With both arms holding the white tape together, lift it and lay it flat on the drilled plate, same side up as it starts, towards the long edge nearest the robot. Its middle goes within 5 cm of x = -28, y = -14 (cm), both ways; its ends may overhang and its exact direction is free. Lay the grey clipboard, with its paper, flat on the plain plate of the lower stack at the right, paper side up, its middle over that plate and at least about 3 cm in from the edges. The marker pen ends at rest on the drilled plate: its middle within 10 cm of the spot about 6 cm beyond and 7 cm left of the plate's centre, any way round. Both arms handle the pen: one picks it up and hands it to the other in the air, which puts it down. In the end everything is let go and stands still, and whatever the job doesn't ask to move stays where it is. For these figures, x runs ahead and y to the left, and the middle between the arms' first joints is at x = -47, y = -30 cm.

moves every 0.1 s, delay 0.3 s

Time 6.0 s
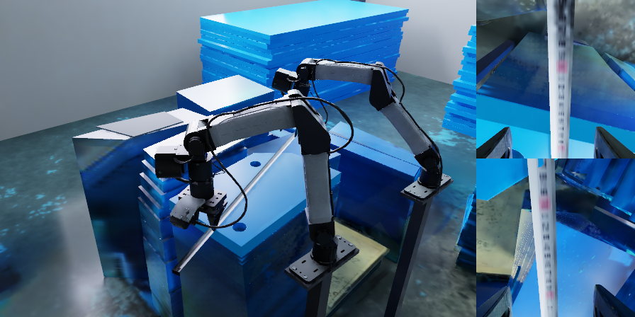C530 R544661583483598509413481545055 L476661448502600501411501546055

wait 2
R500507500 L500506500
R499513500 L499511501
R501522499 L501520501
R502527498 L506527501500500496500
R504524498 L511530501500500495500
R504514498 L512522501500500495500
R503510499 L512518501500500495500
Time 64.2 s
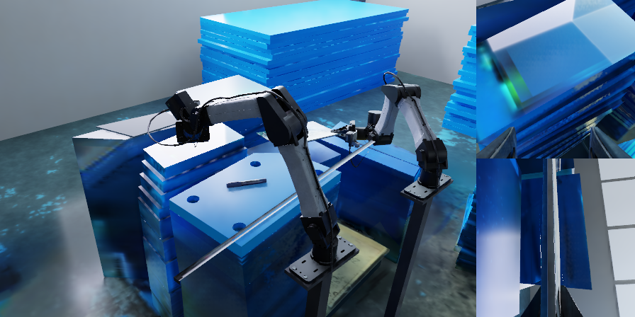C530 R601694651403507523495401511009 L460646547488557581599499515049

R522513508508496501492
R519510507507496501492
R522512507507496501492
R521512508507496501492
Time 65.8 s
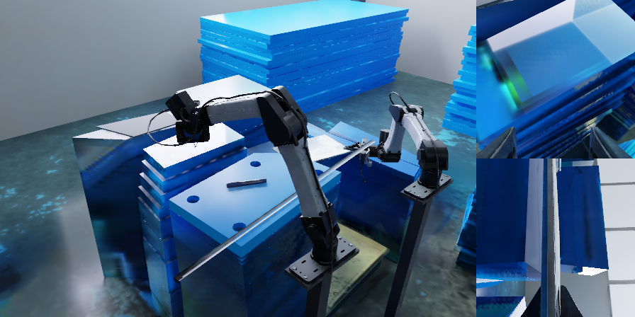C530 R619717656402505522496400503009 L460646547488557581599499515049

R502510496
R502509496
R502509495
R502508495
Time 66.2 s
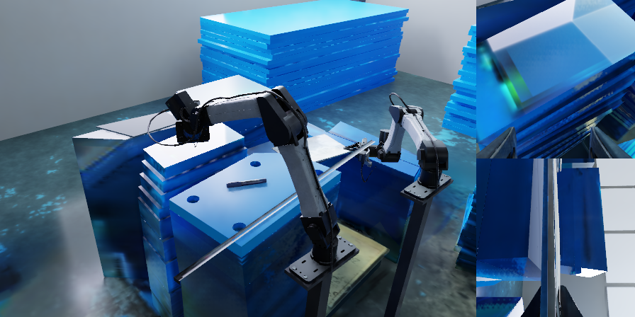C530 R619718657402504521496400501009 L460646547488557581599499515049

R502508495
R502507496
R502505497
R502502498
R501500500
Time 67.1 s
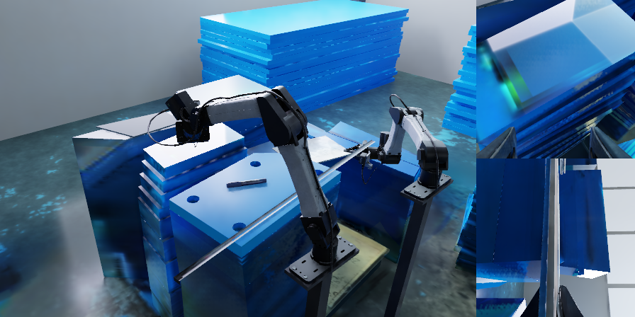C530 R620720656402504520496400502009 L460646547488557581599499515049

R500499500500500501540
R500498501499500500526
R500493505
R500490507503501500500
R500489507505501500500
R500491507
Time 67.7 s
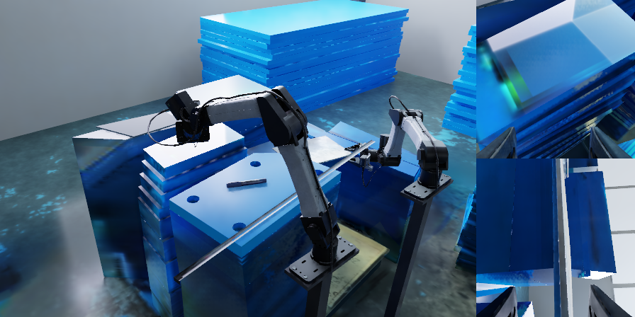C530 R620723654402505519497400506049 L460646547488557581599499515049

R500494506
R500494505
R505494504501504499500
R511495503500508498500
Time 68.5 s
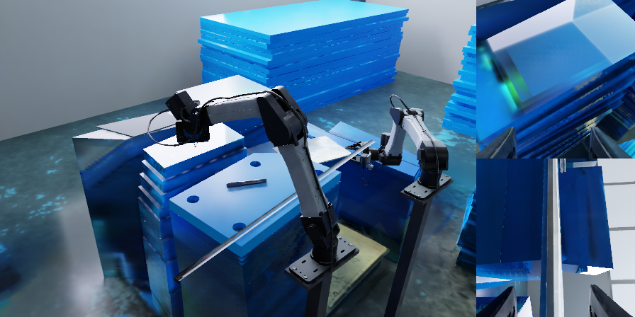C530 R622721655403505523496400506049 L460646547488557581599499515049

R530497498499522492500
R529492499499522491500
R523478501498520489500
R518467502497519488500
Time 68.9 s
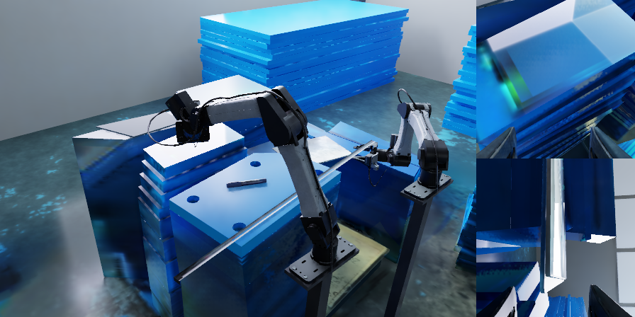C530 R632720653410511542493401510049 L460646547488557581599499515049

R515459503496518486500
R514457503496518485500
R510475500498513489500
R505492499500508492500
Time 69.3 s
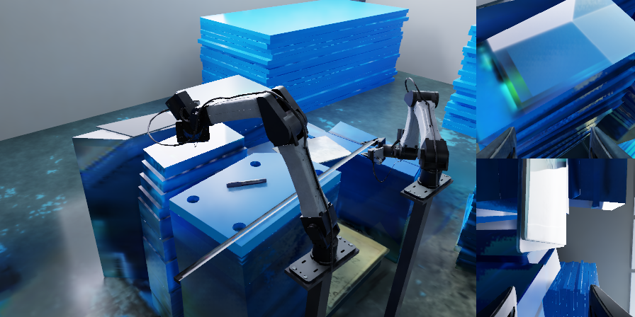C530 R639712652422522558486403519049 L460646547488557581599499515049

R499510494498503496500
R496512491497501497500
R494510491498499498500
R494510491
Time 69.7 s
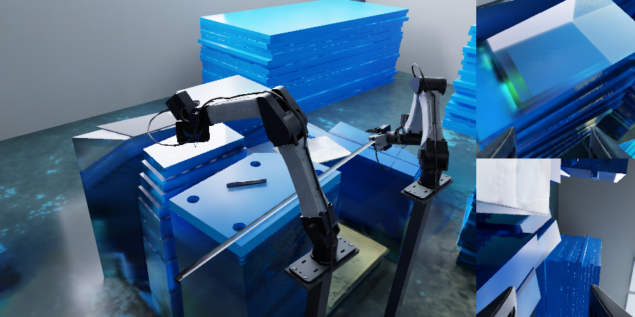C530 R643701655433530568480405522049 L460646547488557581599499515049

R494508493
R497506495
R498505496
R499504497
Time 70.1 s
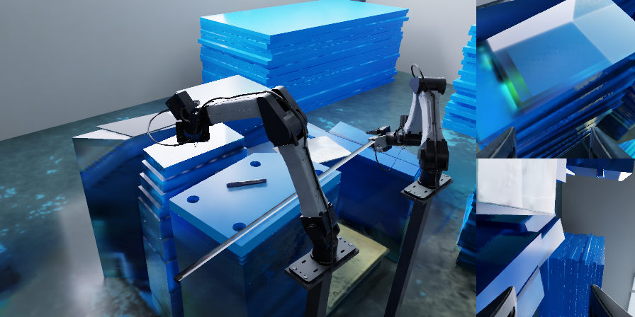C530 R643702654434532568479405523049 L460646547488557581599499515049

R499503498
R499503499
R499503499
R500503499
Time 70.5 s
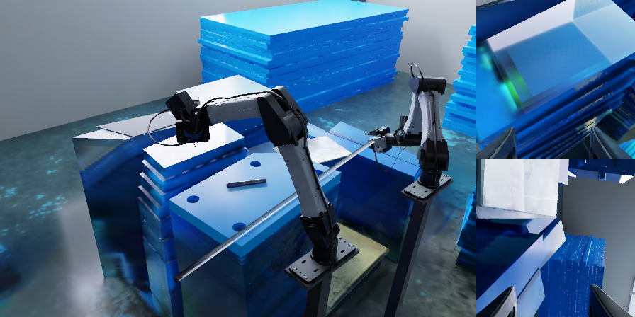C530 R642703653434532568478405523049 L460646547488557581599499515049

R500503499
R500503499
R500502499
R500502499
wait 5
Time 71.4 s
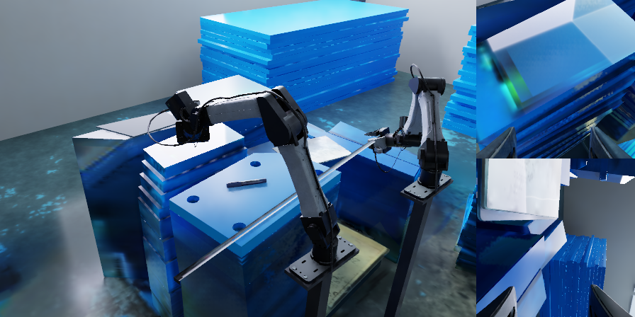C530 R642704653434533567478405524049 L460646547488557581599499515049

hold
hold
hold
hold
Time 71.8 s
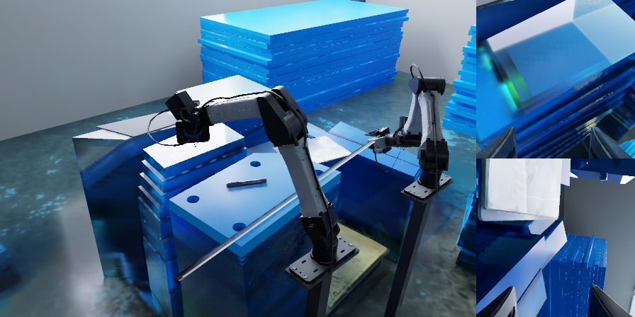C530 R642704653434533567478405524049 L460646547488557581599499515049

hold
hold
hold
hold
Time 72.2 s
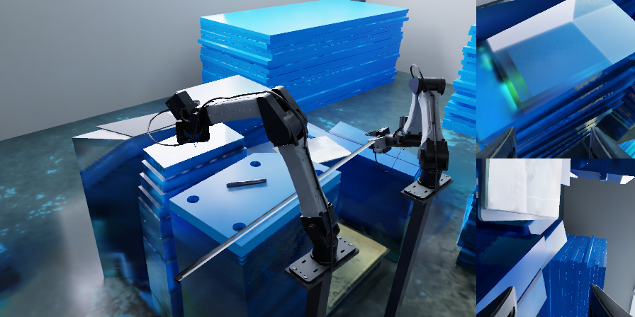C530 R642704653434533567478405524049 L460646547488557581599499515049

hold
hold
hold
hold
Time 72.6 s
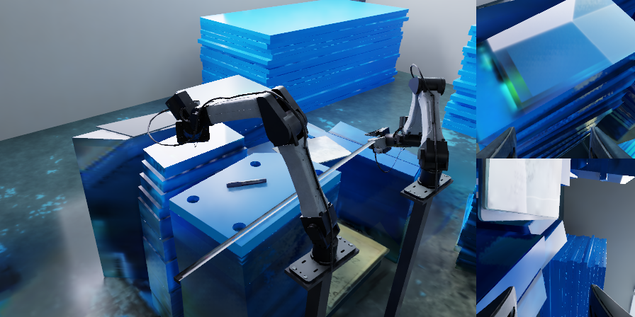C530 R642704653434533567478405524049 L460646547488557581599499515049

done
